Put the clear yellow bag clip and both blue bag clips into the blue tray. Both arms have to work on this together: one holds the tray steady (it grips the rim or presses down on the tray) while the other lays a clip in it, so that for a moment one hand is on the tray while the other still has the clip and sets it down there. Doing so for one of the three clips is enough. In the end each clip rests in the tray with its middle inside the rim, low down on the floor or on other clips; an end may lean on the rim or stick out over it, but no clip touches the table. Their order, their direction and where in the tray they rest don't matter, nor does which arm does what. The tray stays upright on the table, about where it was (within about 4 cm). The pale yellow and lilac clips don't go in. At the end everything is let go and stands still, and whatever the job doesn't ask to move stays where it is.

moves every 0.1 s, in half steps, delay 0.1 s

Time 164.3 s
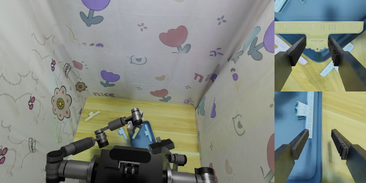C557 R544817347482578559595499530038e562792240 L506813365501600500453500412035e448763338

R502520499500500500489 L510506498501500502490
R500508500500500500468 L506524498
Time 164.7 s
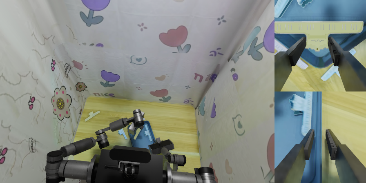C557 R544820347482578559595499530013e563792239 L508816364501600500453500412035e449764337

R500502500500500500494 L500538500e501522482
L500524500e503518481
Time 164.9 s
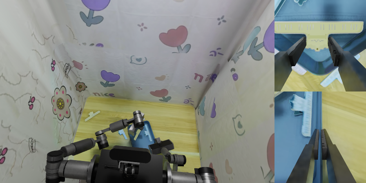C557 R544819347482578560596500530004e563792239 L508821364501600500454500411035e449765336

L497516499
L499506498
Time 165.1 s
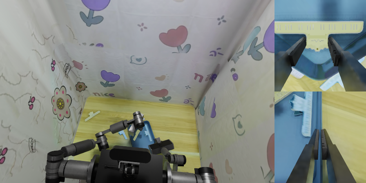C557 R544819347482578560596500530004e563792239 L507823364500600500454500411035e449767334

hold
hold
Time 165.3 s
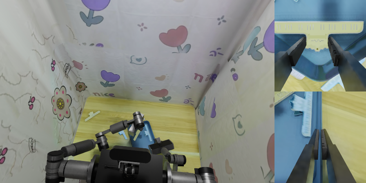C557 R544819347482578560596500530004e563792239 L508823364501600500453500412035e449767334

hold
L500500500500500500516
L500500500500500500516
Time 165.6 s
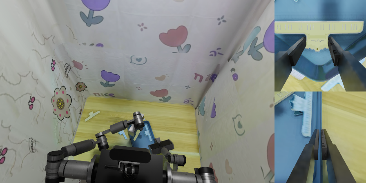C557 R544819347482578560596500530004e563792239 L508823364501600500453500412036e449767334

R500498500500500500533 L500500500500500500514
R500498500500500500533
